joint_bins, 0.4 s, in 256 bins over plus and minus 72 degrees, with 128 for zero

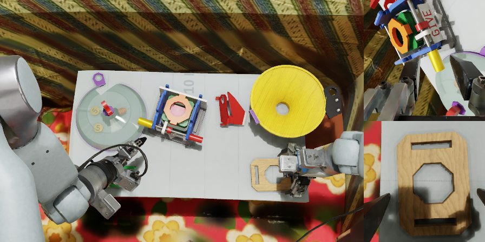R joints 36 50 -139 92 50 14 -16, 340 -264 24, -4 38 -93, 100 10 0, 101. L joints -37 -73 149 -122 -37 29 -58, 378 125 121, 61 -43 -67, -44 52 -73, 36. Camera 117 -5 1316, 27 2 -96, 7 -100 0

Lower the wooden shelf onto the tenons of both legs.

125 129 129 126 128 128 129 255 128 128 128 128 128 128 128 92
